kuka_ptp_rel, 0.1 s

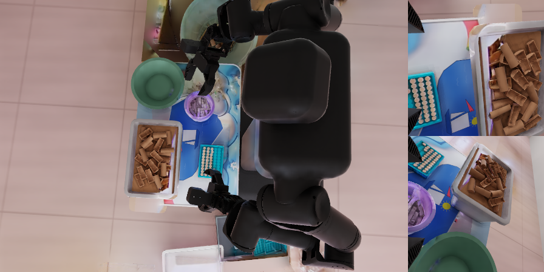R joints 31 -21 -9 -139 -20 65 42, 270 -151 166, 37 68 -63, 52 -71 -47, 94. L joints 42 18 8 -150 37 74 8, 215 185 123, 43 -28 -86, -20 -96 21, 94. Camera 208 222 1397, 1 -17 -99, -100 -6 0

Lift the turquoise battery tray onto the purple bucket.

R: PTP_REL {A1 -1.01, A2 1.24, A3 1.60, A4 -0.87, A5 -0.34, A6 3.49, A7 -1.38}
L: PTP_REL {A1 -1.20, A2 0.66, A3 0.44, A4 1.20, A5 5.52, A6 0.97, A7 3.65}
